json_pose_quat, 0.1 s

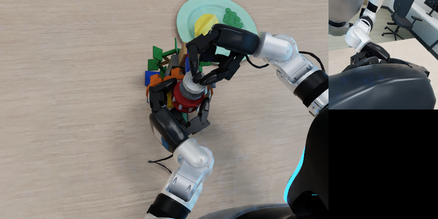R 294 38 241, -73 56 -40, 41 82 39, 14, tips -31 75 131, -33 95 124, -59 42 53. L 297 38 177, 80 -54 25, 57 82 -5, 61, tips 29 47 120, 30 118 123, 54 44 49. Camera 6 210 728, 41 -20 -89, -6 -98 19
{"right": {"position": [0.294, 0.038, 0.241], "rotation": [0.470, -0.088, -0.831, -0.285], "gripper": 0.014, "thumb": [-0.031, 0.075, 0.131], "index": [-0.033, 0.095, 0.124], "middle": [-0.059, 0.042, 0.053]}, "left": {"position": [0.297, 0.038, 0.177], "rotation": [0.750, 0.162, 0.589, -0.253], "gripper": 0.061, "thumb": [0.029, 0.047, 0.120], "index": [0.030, 0.118, 0.123], "middle": [0.054, 0.044, 0.049]}}

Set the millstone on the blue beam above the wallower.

{"right": {"position": [0.294, 0.037, 0.241], "rotation": [0.468, -0.096, -0.830, -0.289], "gripper": 0.000, "thumb": [-0.032, 0.075, 0.131], "index": [-0.033, 0.094, 0.124]}, "left": {"gripper": 0.018, "thumb": [0.029, 0.048, 0.120]}}
